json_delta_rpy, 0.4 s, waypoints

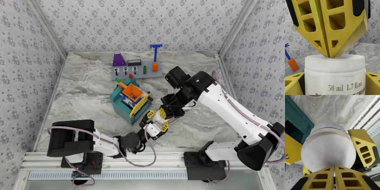R 151 -88 226, -15 45 -88, -91 -41 -5, 0. L 155 -79 183, 72 -69 3, -66 -70 -25, 62. Camera -112 -3 855, 50 1 -86, 0 -100 -1

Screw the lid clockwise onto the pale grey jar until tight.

{"right": {"position": {"x": 4.7, "y": -3.8, "z": -4.0}, "rotation": {"roll": -1.9, "pitch": -1.3, "yaw": -0.1}}, "left": {"position": {"x": -0.2, "y": -0.9, "z": 5.6}, "rotation": {"roll": -0.9, "pitch": -0.7, "yaw": -0.1}, "grip": 0.61}}
